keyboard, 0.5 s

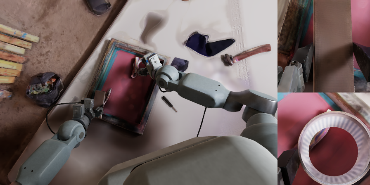R 32 1112 396, -29 84 47, 85 0 52, 82. L -213 1120 183, 17 84 51, 98 -14 -11, 51. Camera 1206, 0 98 22, 100 0 0

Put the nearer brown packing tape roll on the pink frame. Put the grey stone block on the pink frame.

R> a66 r1 w31 x41 L> d66 f2 w24 e11 x41
